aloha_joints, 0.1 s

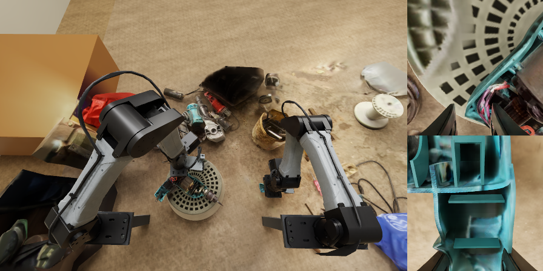R joints 3 190 57 44 0 92, 154 -303 96, 0 0 -100, -100 -1 0, 41. L joints -42 150 58 1 0 45, 216 111 249, -2 1 -100, -100 -4 2, 30. Camera 49 5 1041, 38 1 -93, 2 -100 -1
[-0.736, 2.612, 1.004, 0.023, 0.008, 0.788, 0.30, 0.054, 3.323, 0.991, 0.760, 0.005, 1.614, 0.41]

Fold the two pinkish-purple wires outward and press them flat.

[-0.725, 2.611, 1.018, 0.014, -0.004, 0.803, 0.31, 0.054, 3.323, 0.991, 0.760, 0.005, 1.614, 0.00]
